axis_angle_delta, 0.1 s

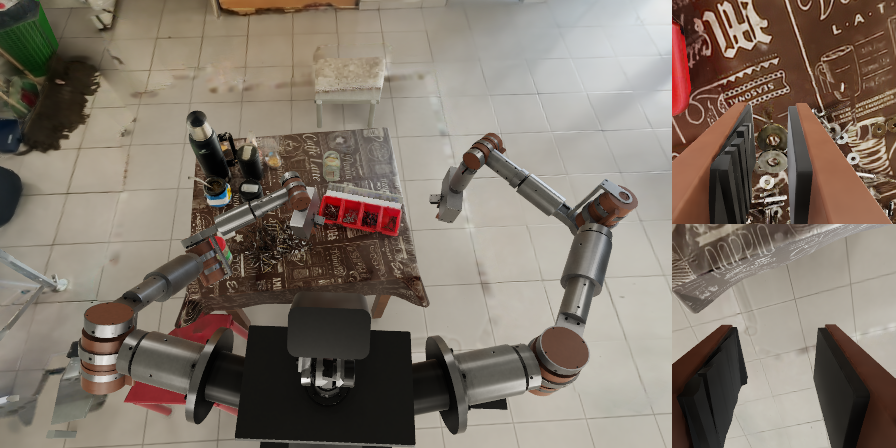R 524 -337 183, 2 5 -100, 99 -17 1, 30. L 499 76 79, -3 -19 -98, -98 21 -1, 13. Camera -128 -4 1332, 46 0 -89, 3 -100 2

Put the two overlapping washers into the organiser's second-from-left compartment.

right position: 0.0 0.0 0.0; rotation: -0.33 0.17 -0.93 0.1; gripper: 3.0
left position: 0.6 -0.7 -0.3; rotation: -0.01 -0.18 0.98 5.5; gripper: 0.0
